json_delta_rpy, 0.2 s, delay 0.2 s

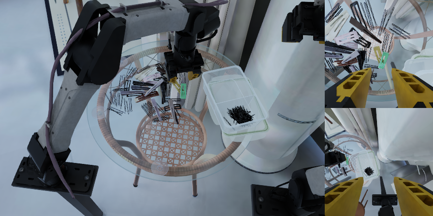R 276 -254 300, 44 -2 -90, 2 -100 3, 60. L 329 5 65, 1 0 -100, 31 -95 1, 41. Camera -199 1 695, 54 7 -84, 12 -99 0

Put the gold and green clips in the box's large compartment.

{"left": {"position": {"x": 0.0, "y": -0.4, "z": 0.6}, "grip": 0.43}}
